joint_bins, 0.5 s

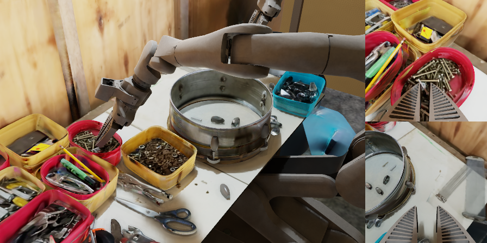R joints 47 -69 -130 -109 91 -61 13, 535 -263 216, 30 26 -92, 64 -77 0, 41. L joints -10 28 127 -59 -160 7 52, 750 332 72, 44 33 -83, 60 -80 0, 17. Camera 49 1015 881, 40 -68 -61, -86 -51 0

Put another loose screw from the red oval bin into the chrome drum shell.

128 128 128 128 128 128 128 89 133 124 128 138 128 131 124 39
